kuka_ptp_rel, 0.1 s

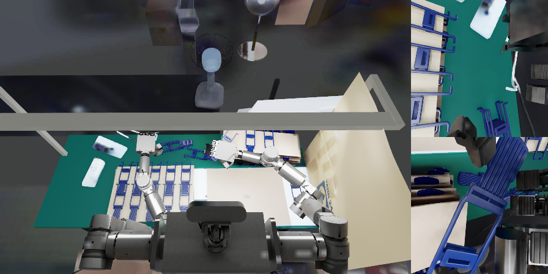R joints -57 86 -142 72 118 -29 57, 522 -22 199, 38 14 -92, -59 -72 -35, 33, tips -59 -68 136, -68 -113 134, -39 -120 126, -6 -90 64. L joints -90 -120 -119 102 -66 -26 -72, 577 360 178, 6 1 -100, 86 51 6, 84, tips -58 67 139, -76 159 130, -56 188 129, -11 105 33. Camera -133 18 1370, 55 2 -84, 1 -100 -1

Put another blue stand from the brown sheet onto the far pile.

R: PTP_REL {A1 4.49, A2 1.28, A3 -0.09, A4 -7.13, A5 0.20, A6 -3.51, A7 4.19}
R: GRIP(22.8)
L: GRIP(87.1)
